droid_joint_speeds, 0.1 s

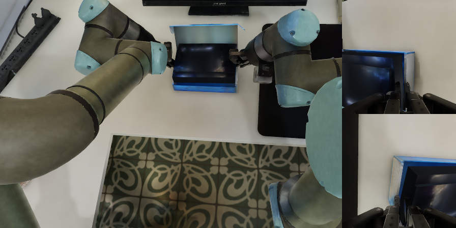R joints 75 -87 140 -165 -72 8, 478 -208 87, 40 22 -89, 26 90 34, 9. L joints 61 -59 98 -136 -120 -7, 565 -8 78, -15 -47 -87, 35 79 -50, 8. Camera 12 12 902, 42 3 -91, -27 -95 -16

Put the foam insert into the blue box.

[0.00, 0.03, 0.00, -0.03, 0.01, 0.00, 0.89, 0.00, 0.00, 0.01, -0.02, 0.02, 0.02, 0.91]
